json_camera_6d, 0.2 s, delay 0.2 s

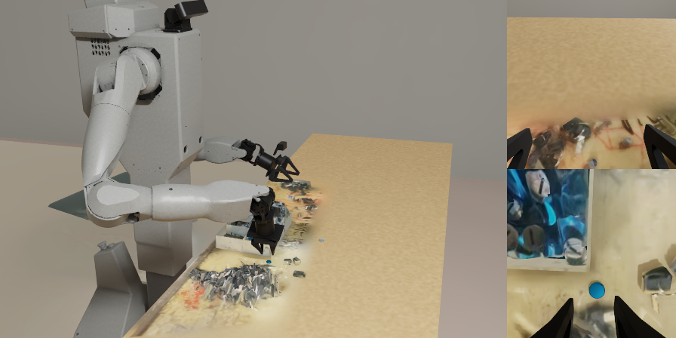R 44 257 1723, 9 79 60, 95 10 -28, 33. L 152 27 2092, 86 47 -19, -36 30 -88, 89. Camera 874, 0 -94 -34
{"right": {"position": [0.044, 0.257, 1.723], "rotation": [0.286, -0.603, 0.745, 0.954, 0.103, -0.282], "gripper": 0.033}, "left": {"position": [0.152, 0.027, 2.092], "rotation": [0.360, -0.827, -0.432, -0.361, 0.303, -0.882], "gripper": 0.089}}

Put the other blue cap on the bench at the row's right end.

{"right": {"position": [0.047, 0.264, 1.727], "rotation": [0.287, -0.602, 0.745, 0.954, 0.104, -0.283], "gripper": 0.034}, "left": {"position": [0.152, 0.027, 2.092], "rotation": [0.360, -0.827, -0.432, -0.361, 0.303, -0.882], "gripper": 0.089}}
